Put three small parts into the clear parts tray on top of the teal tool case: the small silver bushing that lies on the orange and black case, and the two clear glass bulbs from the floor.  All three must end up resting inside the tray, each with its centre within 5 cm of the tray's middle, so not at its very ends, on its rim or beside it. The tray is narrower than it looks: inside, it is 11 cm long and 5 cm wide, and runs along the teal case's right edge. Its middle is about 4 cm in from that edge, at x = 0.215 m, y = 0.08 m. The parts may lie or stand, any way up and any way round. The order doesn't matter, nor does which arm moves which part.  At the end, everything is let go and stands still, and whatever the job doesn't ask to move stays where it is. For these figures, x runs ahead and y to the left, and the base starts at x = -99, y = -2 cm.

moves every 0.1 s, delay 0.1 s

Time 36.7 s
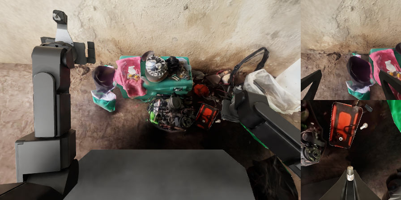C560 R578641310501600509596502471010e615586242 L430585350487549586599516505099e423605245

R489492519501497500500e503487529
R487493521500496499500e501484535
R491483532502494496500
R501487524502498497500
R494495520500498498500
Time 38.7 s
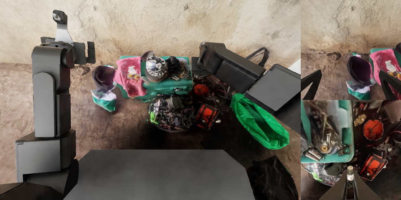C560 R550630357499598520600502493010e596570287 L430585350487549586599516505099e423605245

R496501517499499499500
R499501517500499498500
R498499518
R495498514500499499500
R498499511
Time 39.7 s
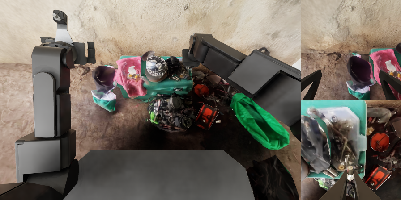C560 R542630368498598521600503497010e584567295 L430585350487549586599516505099e423605245

R503497508
R503499504
R504500502
R504499502
R504499501
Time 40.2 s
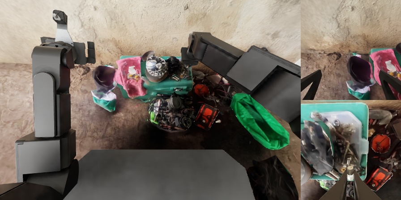C560 R542629370498598521600502497010e583565297 L430585350487549586599516505099e423605245

R503498502
R502498502
R502498502
R502498502
R502498502
R503498502
R502498501
hold
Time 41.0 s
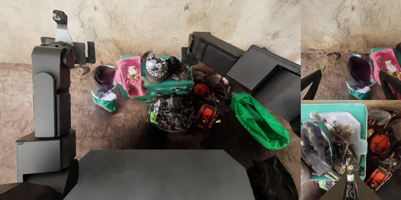C560 R542629370499598521600502497010e583565298 L430585350487549586599516505099e423605245

B506500500
B511501499
B516501499
B519501499
B520502499
B520502499
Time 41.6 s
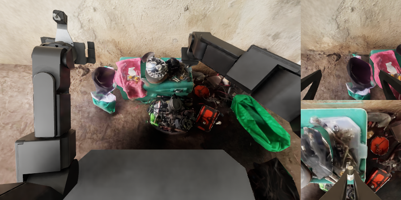C560 R548627373499598521600502497010e588562300 L436583353488549586599516505099e428603248

B520502499
B520502499
B520501499
B520501499
B520501499
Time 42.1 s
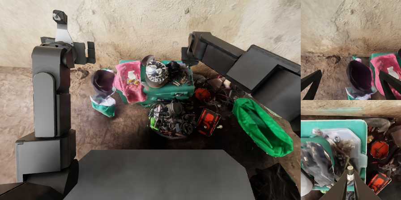C560 R547622374499598521600502497010e587558301 L435578355488549586599516504099e427598249

B520502499
B520502499
B520502499
B520502499
B520502499
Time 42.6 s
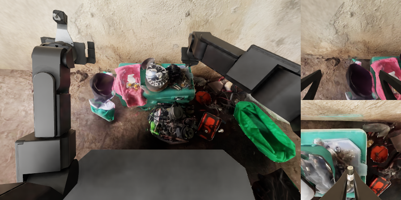C560 R545626370499598521600502496010e585561297 L433582351488549586599516504099e425602246

B520502499
B516501500
B511501500
B506500500
hold
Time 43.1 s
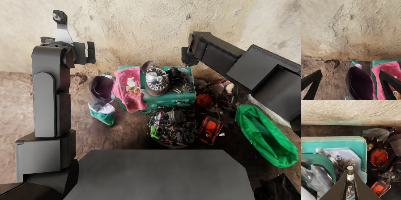C560 R547626372499598521600502497010e588562299 L435582352488549586599516505099e428603246

hold
hold
R501507499
R503514498
R504520495499501499500
R503522494
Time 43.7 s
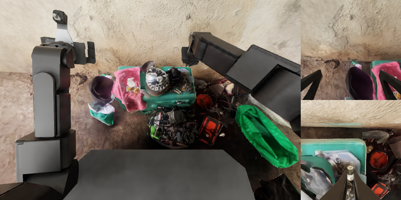C560 R549626374500597523600501497010e588561299 L436581354488549586599516504099e428601248

R501522493
R497515494
R494512495
R493512497
R494514496
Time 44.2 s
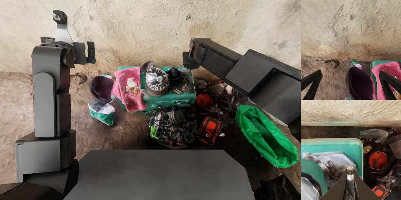C560 R551632373501597523600500496010e587563298 L436581354488549586599516504099e428601248

R494513495
R495512495
R494512496
R494510496
R494508496
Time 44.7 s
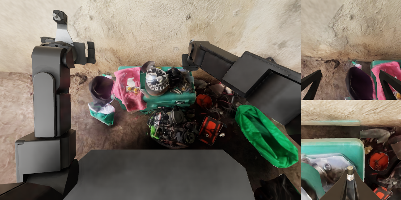C560 R551635373501597522600500496010e586564298 L436581354488549586599516504099e428601248

R494506496
R494505496
R494505496
R494505496
R494505496
R494505496
R495504497
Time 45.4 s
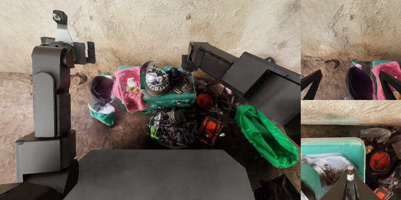C560 R551636372501598522600500496010e585564298 L436581354488549586599516504099e428601248

R497502499
hold
hold
hold
hold
R500499500500500500514
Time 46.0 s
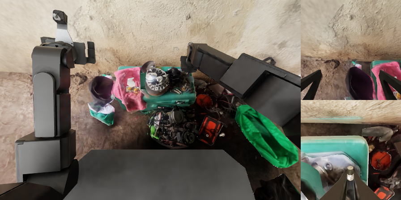C560 R550637372501598521600500496010e585564298 L436581354488549586599516504099e428601248

R499499500500500500511
R499499500500500500506
hold
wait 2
R499494500
R500489500
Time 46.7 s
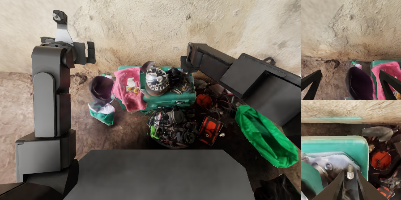C560 R550637372501598521600500496021e586564298 L436581354488549586599516504099e428601248

R500474500
R503461500
R517467492502499499500
R525478484502499499500
R527489474499500499500
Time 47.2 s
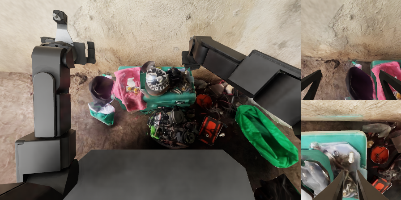C560 R550626368499598520600502495021e591562296 L436581354488549586599516504099e428601248

R525499468
R523501469499498499500
R524500468498499499500
R518499481
R516499481499499499500
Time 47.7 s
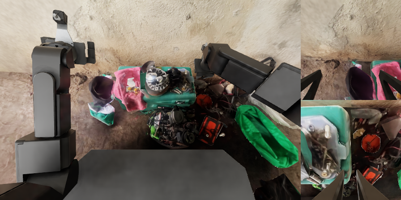C560 R562627353500599515600500495021e607563286 L436581354488549586599516504099e428601248

R519498475e524492485
R527500468498500499500e531490479
R523500479
R515503477498500499505
R512505470497499500505
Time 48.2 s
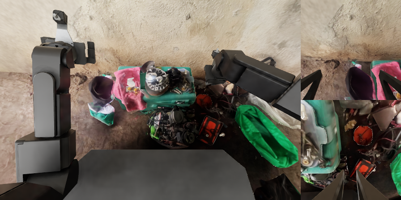C560 R569626344501599514600500494022e615561280 L436581354488549586599516504099e428601248

R520507462497499500500
R518503477
R513503478499500499500
R510505474499501500500e514495485
R513509464497500500500e517495480
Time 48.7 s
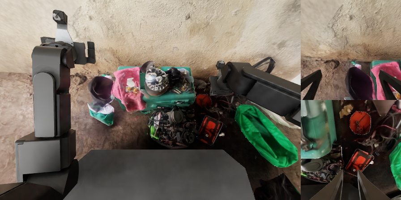C560 R574630331500599510600501494025e621562272 L436581354488549586599516504099e428601248

R515513462496499498500
R508516462497500499500
R503516462497500500500
R503517462496499500505
R504517465497500499505
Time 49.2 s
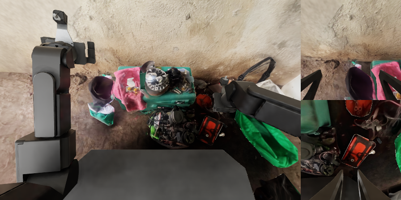C560 R576638314500600506600501493026e626564263 L436581354488549586599516504099e428601248

R504518466497500499500
R502510477
R504514481
R505522481499500499500
R504528475496501499500
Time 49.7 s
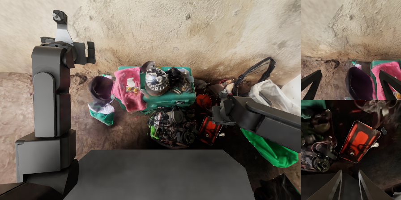C560 R576645304500600504600501493029e627567258 L436581354488549586599516504099e428601248

R506530484497501499500
R501526496
R502523498
R503520497
R504515497
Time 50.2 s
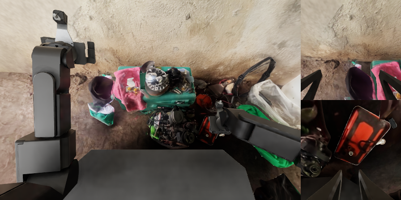C560 R577659299500600502600500493029e624572255 L436581354488549586599516504099e428601248

R503512497
R502510498
R501510498
R501509497
R502509497
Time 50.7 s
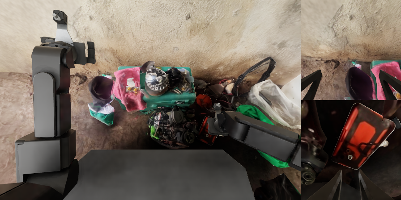C560 R577663299500600502600500493029e622574255 L436581354488549586599516504099e428601248

R502509498
R501507498
R501504498
R501502498
R501501497
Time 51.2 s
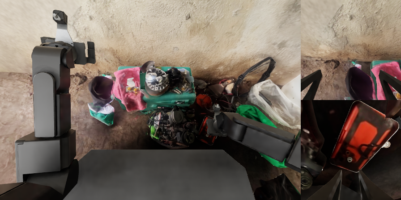C560 R577666298500600501600500493029e621576255 L436581354488549586599516504099e428601248

R501501497
R501501498
R501501498
hold
R501501498
hold
R501501498
hold
R501506499
R500510500
R499515500
R499516500
R500512499
R502509499
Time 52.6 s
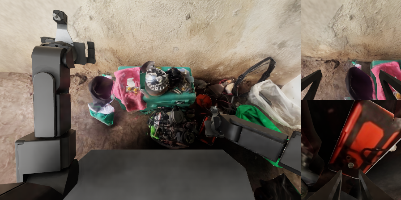C560 R577672299500600501600500492029e619578255 L436581354488549586599516504099e428601248

R501508500
R500509500
R500507500
R500506499
R500506500
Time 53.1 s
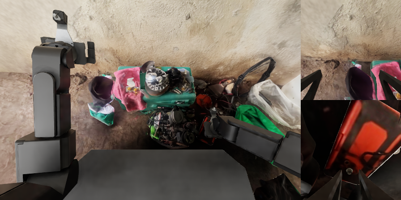C560 R577675299500600502600500492029e617580255 L436581354488549586599516504099e428601248

R499506499
R499506499
R500503499
hold
hold
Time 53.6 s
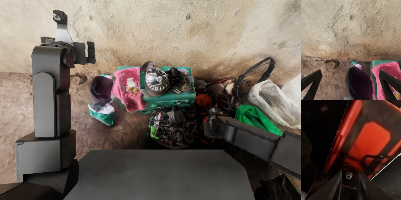C560 R577677299500600501600500492029e616581255 L436581354488549586599516504099e428601248

hold
R500500500499500500495
R499500500499500500495
R499500500500500500492
R498500500500499500492
R497500499500499500492
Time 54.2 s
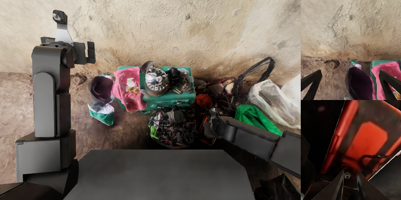C560 R578677299501600501600499491019e616580255 L436581354488549586599516504099e428601248

R496500500500499501492
R495500499500499501494
R495500499500499501495
R495500499500499501495
R495500499500499501495
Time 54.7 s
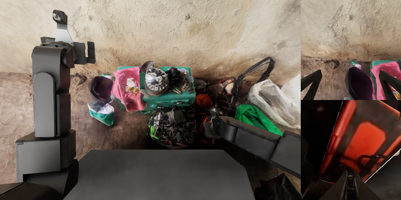C560 R579677299501600501600499492010e616580255 L436581354488549586599516504099e428601248

R495500499500499501495
R495500499500499501506
R495496499
R495492499
R496476499
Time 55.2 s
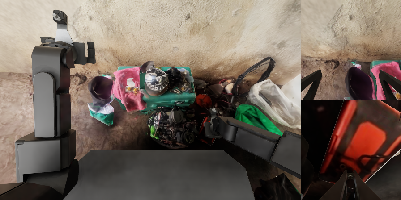C560 R577677299500600501600500492010e617579255 L436581354488549586599516504099e428601248

R499463500
R504448508
R505441515
R502440534506498500500
R501445544508497500500
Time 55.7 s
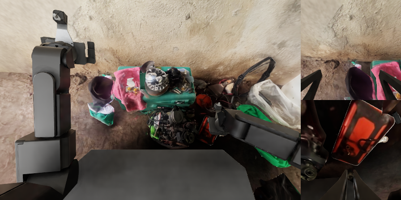C560 R577656301500600499600500492010e623572257 L436581354488549586599516504099e428601248

R502451545507498499500
R506453546506499499500
R504456548506499499500
R502458549507500498500e496486521
R496469545506500498500e491492522
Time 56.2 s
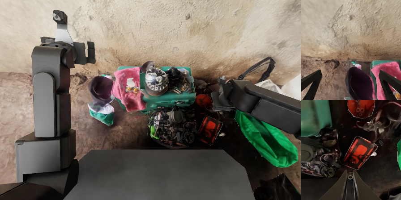C560 R577635322501600507600499495010e623564267 L436581354488549586599516504099e428601248

R487479539505500500500
R485481538504500500500
R494487526503501499500
R493492525503501499500
R487495527503500499500
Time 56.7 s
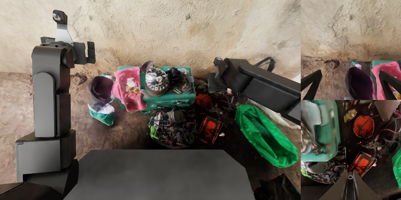C560 R570628337499599512600501494010e617562277 L436581354488549586599516504099e428601248

R480493534504499499500
R487492525503500499500
R490494524502501498500
R487497527503500498500e481493521
R479496534504500499500
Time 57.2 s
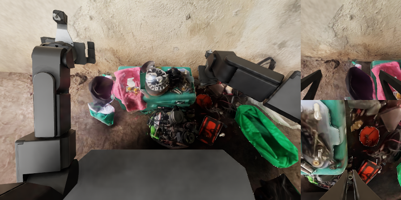C560 R562628349500599516600501495010e609563285 L436581354488549586599516504099e428601248

R486495523
R489498522
R488500527502501498500
R483498532504501499500
R485496523
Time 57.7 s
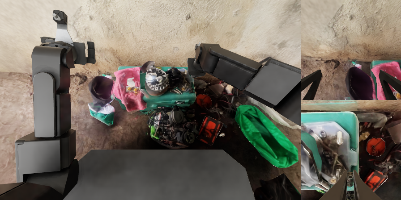C560 R552628359499598519600501496010e599562293 L436581354488549586599516504099e428601248

R497505513
R504511510
R503513508
R501509506
R501508502
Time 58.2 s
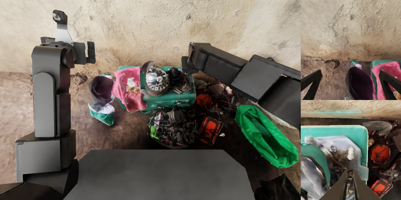C560 R549632365500598521600501497010e592563296 L436581354488549586599516504099e428601248

R503508501
R503508500
R502507500
R501505500
R501505500
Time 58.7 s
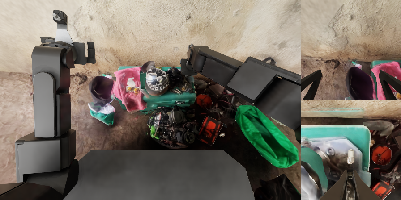C560 R549636365500598521600500496010e590564296 L436581354488549586599516504099e428601248

R501506500
R501504500
hold
hold
R501499501
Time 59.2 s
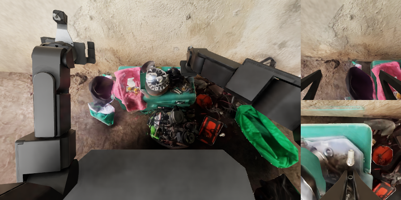C560 R549638365501598521600500496010e589565296 L436581354488549586599516504099e428601248

R501499501
R501499501
hold
hold
R500499501501500500514
R500499501501500500511
R500499500500500500506
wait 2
